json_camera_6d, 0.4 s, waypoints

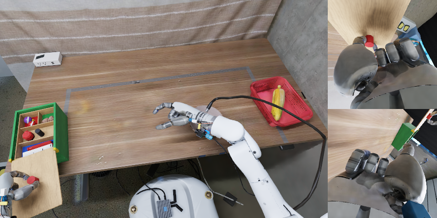R -22 48 772, -83 49 25, 16 66 -73, 70, tips -59 -123 235, -55 -206 235, -20 -142 134, 1 -143 131, 21 -149 124. L -454 249 686, 9 32 94, -93 -32 20, 24, tips -64 149 218, -64 182 219, -32 149 122, -11 150 120, 9 156 113. Camera 850, 0 -54 -84
{"right": {"position": [-0.022, 0.048, 0.772], "rotation": [0.528, 0.571, 0.629, 0.165, 0.658, -0.735], "gripper": 0.070, "thumb": [-0.059, -0.123, 0.235], "index": [-0.055, -0.206, 0.235], "middle": [-0.020, -0.142, 0.134], "ring": [0.001, -0.143, 0.131], "little": [0.021, -0.149, 0.124]}, "left": {"position": [-0.454, 0.249, 0.686], "rotation": [-0.368, 0.890, -0.271, -0.926, -0.322, 0.198], "gripper": 0.024, "thumb": [-0.064, 0.149, 0.218], "index": [-0.064, 0.182, 0.219], "middle": [-0.032, 0.149, 0.122], "ring": [-0.011, 0.150, 0.120], "little": [0.009, 0.156, 0.113]}}

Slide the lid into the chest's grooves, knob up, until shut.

{"right": {"position": [-0.022, 0.048, 0.772], "rotation": [0.528, 0.570, 0.630, 0.165, 0.658, -0.734], "gripper": 0.072, "thumb": [-0.059, -0.124, 0.235], "index": [-0.055, -0.206, 0.235], "middle": [-0.020, -0.142, 0.134], "ring": [0.001, -0.143, 0.131], "little": [0.021, -0.149, 0.124]}, "left": {"position": [-0.464, 0.244, 0.690], "rotation": [-0.429, 0.867, -0.252, -0.897, -0.376, 0.232], "gripper": 0.000, "thumb": [-0.064, 0.149, 0.218], "index": [-0.064, 0.182, 0.219], "middle": [-0.032, 0.149, 0.122], "ring": [-0.011, 0.150, 0.120], "little": [0.009, 0.157, 0.113]}}
